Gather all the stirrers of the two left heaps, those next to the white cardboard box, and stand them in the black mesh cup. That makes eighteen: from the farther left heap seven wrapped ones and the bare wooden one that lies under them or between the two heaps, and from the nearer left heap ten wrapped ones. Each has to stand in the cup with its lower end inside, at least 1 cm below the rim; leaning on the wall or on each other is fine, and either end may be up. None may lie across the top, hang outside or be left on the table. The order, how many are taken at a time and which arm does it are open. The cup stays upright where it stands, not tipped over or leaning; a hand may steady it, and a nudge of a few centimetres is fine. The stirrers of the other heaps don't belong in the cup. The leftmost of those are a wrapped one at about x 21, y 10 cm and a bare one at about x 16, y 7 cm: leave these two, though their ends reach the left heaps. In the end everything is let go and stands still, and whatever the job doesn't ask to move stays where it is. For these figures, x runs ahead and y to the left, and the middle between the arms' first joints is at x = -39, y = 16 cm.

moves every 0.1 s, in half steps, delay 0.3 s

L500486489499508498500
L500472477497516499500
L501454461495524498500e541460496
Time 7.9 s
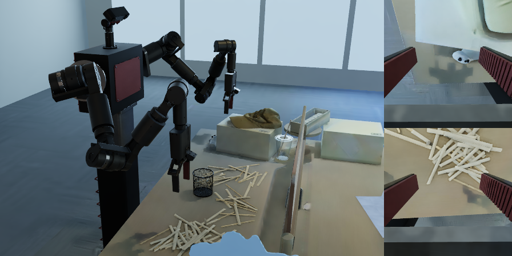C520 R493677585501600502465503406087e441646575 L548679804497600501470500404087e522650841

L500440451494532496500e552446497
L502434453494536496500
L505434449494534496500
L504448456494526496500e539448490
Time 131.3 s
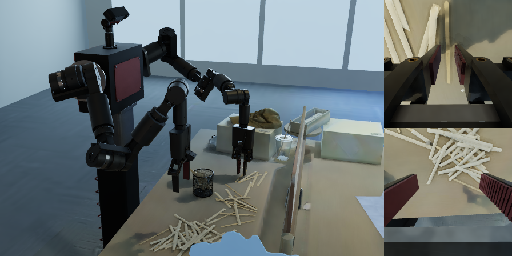C520 R493677585501600502465503406087e441646575 L557715694500600500412500548021e522620766

L500502500
L499506498
L499508498500498500500
L497506499
L497504499
L500504500
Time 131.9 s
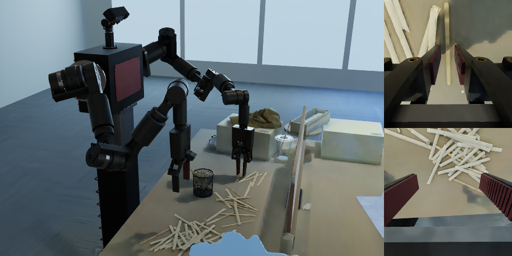C520 R493677585501600502465503406087e441646575 L557716693500600499412500548021e522620766

L500506500
L500506500
L500504500
L500504500
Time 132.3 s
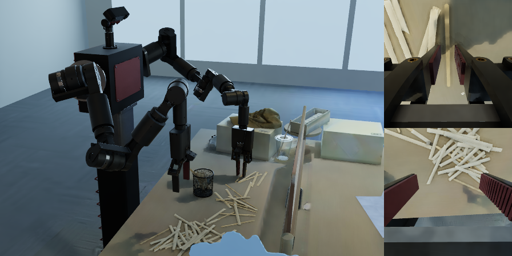C520 R493677585501600502465503406087e441646575 L557717693500600499412501547021e521620765

L500504500
L500504500500498500495
L500504500500498500495
L500506500500500500495e505492502
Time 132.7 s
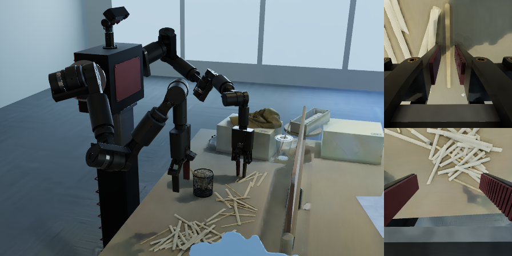C520 R493677585501600502465503406087e441646575 L557717693500600499412501547021e521620765

L500504500500500500495e505492502
L503502503500500500495
L501502502500500500495
L501502502500500500495
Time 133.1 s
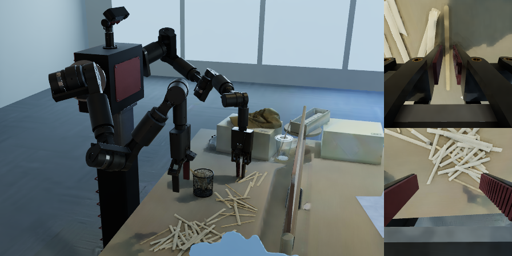C520 R493677585501600502465503406087e441646575 L556718692500600499412501547016e521619765

L500502500500500500495
L500502500500500500495
hold
hold
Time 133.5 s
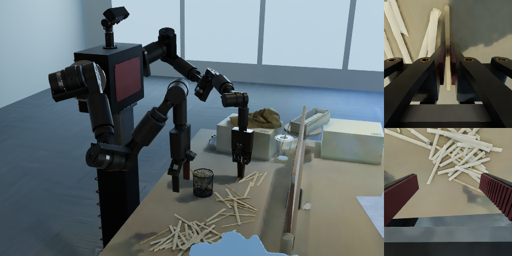C520 R493677585501600502465503406087e441646575 L557718692500600499412501547005e521619765

hold
L501502502500500500508
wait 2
L497484497
L494466494
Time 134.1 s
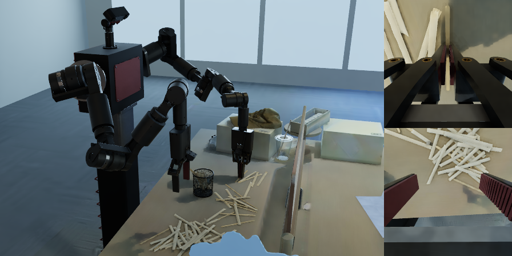C520 R493677585501600502465503406087e441646575 L557718692501600499412501548005e522619765

L474456473489500506500
L456450452478498510500
L446446443472498512500
L441450442473498514500
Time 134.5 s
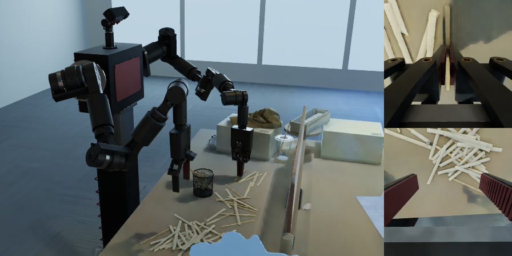C520 R493677585501600502465503406087e441646575 L554713690499600496412501547005e524619768

L439448441473498514500
L438446439473498514500
L438448439473498514500
L438448439473498514500
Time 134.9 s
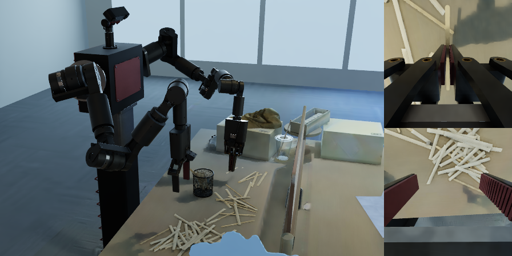C520 R493677585501600502465503406087e441646575 L541702677489597477411501545005e529621775

L438448439474498511500
L438448439474498511500
L436448440473498514500
L436448440473498514500
